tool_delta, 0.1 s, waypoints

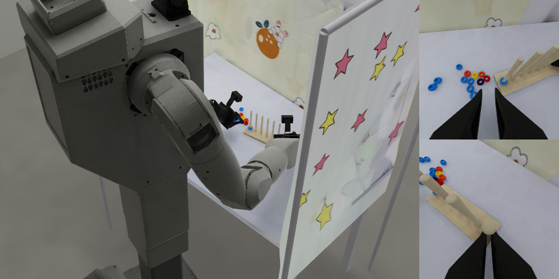R 289 1534 1598, -1 67 75, 100 1 1, 7. L 114 1509 1702, 65 62 43, 55 0 -83, 23. Base. Camera 1563, 0 69 72, 100 0 0

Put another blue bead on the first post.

R498498501501499500496 L507472503483497514500 B499500500
